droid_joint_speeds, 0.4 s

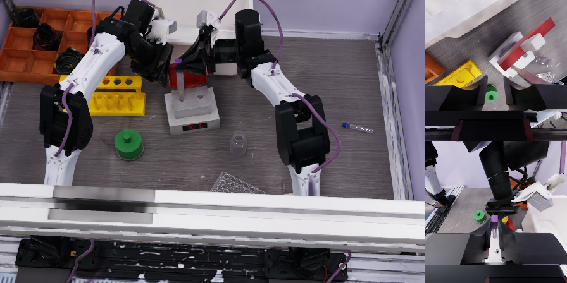R joints 20 121 96 9 -71 -11, 437 25 237, -3 100 -7, 100 3 -7, 14. L joints -21 129 125 -62 16 2, 454 90 144, 28 -39 -88, -46 -85 24, 40. Camera -391 -88 1284, 50 2 -87, 5 -100 0

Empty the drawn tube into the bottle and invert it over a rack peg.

[0.00, 0.00, 0.19, -0.16, -0.02, 0.01, 0.86, 0.00, 0.00, 0.00, 0.00, 0.00, 0.00, 0.53]
